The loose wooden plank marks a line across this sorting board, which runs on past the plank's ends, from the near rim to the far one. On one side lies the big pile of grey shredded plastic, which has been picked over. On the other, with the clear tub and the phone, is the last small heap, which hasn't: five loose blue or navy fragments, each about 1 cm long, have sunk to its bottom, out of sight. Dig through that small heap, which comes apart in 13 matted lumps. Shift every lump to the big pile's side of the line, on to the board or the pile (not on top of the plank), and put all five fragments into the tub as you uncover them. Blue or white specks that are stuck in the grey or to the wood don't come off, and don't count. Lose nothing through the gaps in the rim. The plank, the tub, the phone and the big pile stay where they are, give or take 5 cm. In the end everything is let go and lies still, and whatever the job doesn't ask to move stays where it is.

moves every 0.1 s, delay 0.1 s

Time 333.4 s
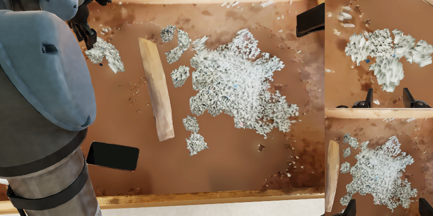C562 R574586336497587549600499509087 L445669396500600499570499428049

L507545509501500500523
L505549506500500500508
L503546503
L502540501
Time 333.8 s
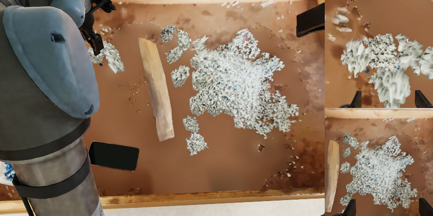C562 R574586336497587549600499509087 L447679399500600500570500428076

L501533500
L501528499
L500520499
L500513499
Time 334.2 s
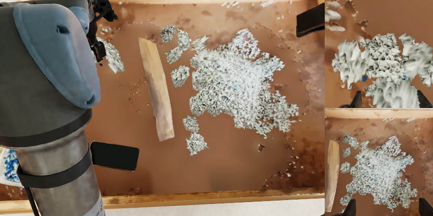C562 R574586336497587549600499509087 L447687399500600500570500428076

L500507499
L500504499
hold
hold
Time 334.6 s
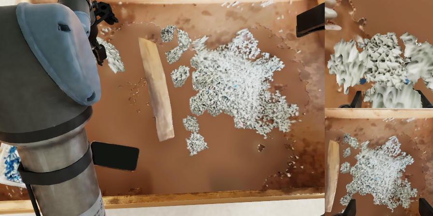C562 R574586336497587549600499509087 L447690399500600500570500428076

hold
hold
L500499500500500500460
L500499501500500500460
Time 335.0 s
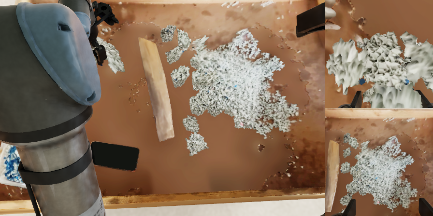C562 R574586336497587549600499509087 L447690398500600499570499428076

L500499500500500500460
L500500501
L500499501501500500460
L500500501501500500460
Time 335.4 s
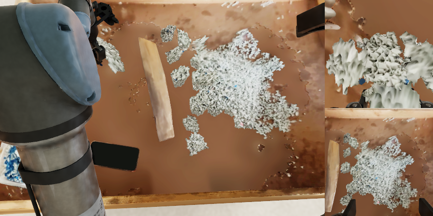C562 R574586336497587549600499509087 L447690398500600499570499428059

L500500500501500500460
L500500500500500500460
L500500500500500500460
hold
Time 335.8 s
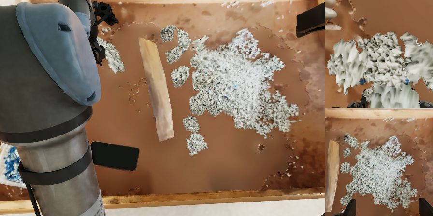C562 R574586336497587549600499509087 L447690399500600500570500428057

hold
L500492500
L500484500
L500467500
L501451500
L516442489
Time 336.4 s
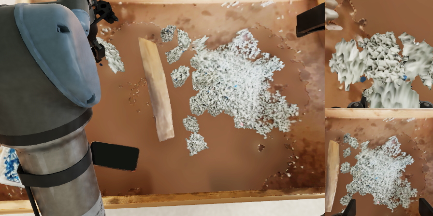C562 R574586336497587549600499509087 L447687398500600500570500428057

L531437477500501500490
L552451462500503500490
L567466449500504500490
L578481441500505500490
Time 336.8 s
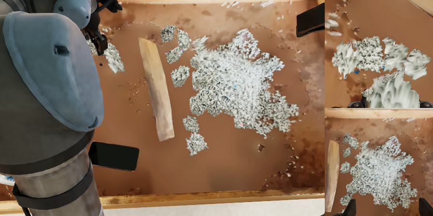C562 R574586336497587549600499509087 L454673394500600500569500428057

L584490436500506500490
L587494435500506500490
L588497433500507500490
L588498433500507500490
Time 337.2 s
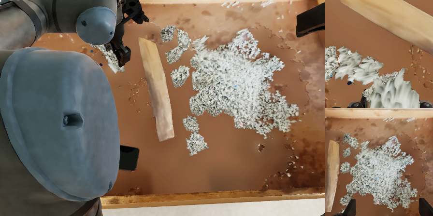C562 R574586336497587549600499509087 L473670379500600499566499425057

L588498433501507500490
L588498433501507500490
L589498432501508500490
L589498432500508500490
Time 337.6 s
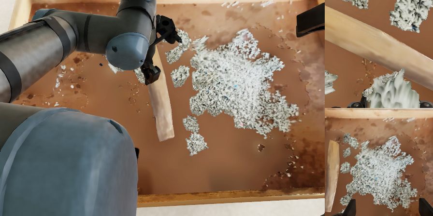C562 R574586336497587549600499509087 L495669363500600500561500421057

L589499432500508500490
L588499432500507500490
L588499432500507500490
L588499432500506500490
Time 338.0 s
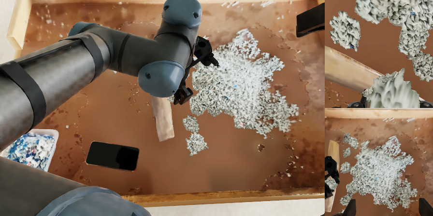C562 R574586336497587549600499509087 L517669347500600500556500417057

L589499432500506500490
L579519440500506500490
L569538448500505500490
L548553464500504500490
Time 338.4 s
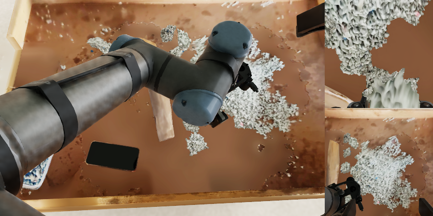C562 R574586336497587549600499509087 L537670331500600500551500414057

L530562477
L516556487
L508547493
L503532496
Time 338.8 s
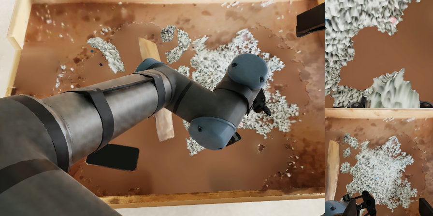C562 R574586336497587549600499509087 L547683325500600500549500413057

L502520498
L501511499
L500506499
L500504499
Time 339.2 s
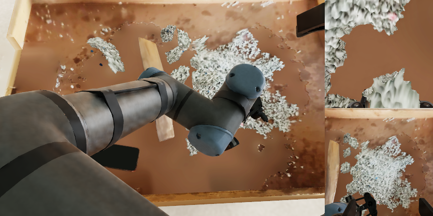C562 R574586336497587549600499509087 L547688324500600500549500413056

L500502500
hold
hold
hold
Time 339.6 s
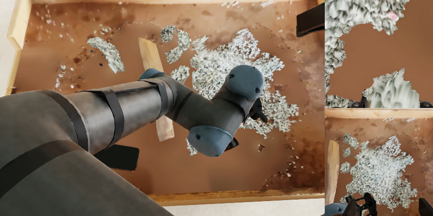C562 R574586336497587549600499509087 L547689324500600500549500413056

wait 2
L500499500500500500518
L500498500500500500518
L500491500500500500518
L500483500500500500518
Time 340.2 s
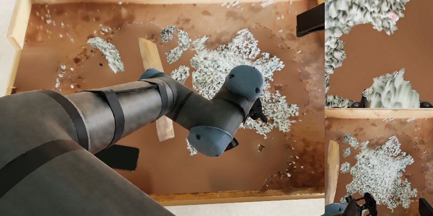C562 R574586336497587549600499509087 L547689324500600499549500413056

L500462501500500500518
L499444502501500500506
L483439516501495500500
L467439530501490500500
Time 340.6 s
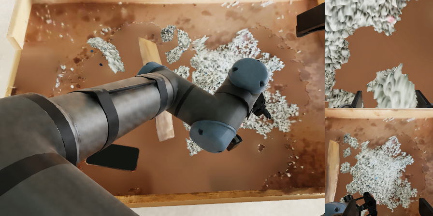C562 R574586336497587549600499509087 L547682324500600499549500413074

L448456547500481500500
L434472559500475500500
L426485567500467500500
L421493571500462500500
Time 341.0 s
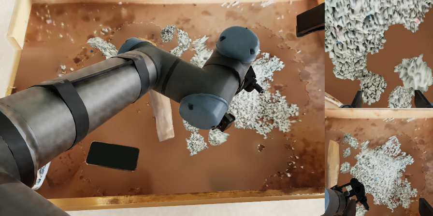C562 R574586336497587549600499509087 L537670334500600500560500420074

L419498573500457500500
L418500573500454500500
L417502574500451500500
L417503574500448500500
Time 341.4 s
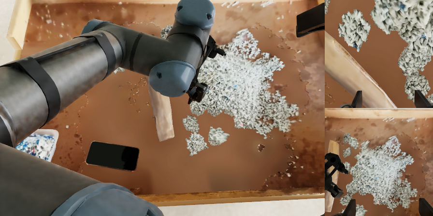C562 R574586336497587549600499509087 L518669351500600500584500445074

L417503574500447500500
L417503574500446500500
L417503574500446500500
L416503574500446500500
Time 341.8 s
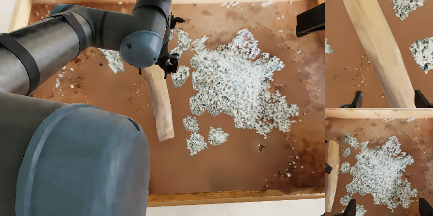C562 R574586336497587549600499509087 L498669370500600500599500486074

L416503574500448500500
L416503574500449500500
L416503574500452500500
L417503574500455500500
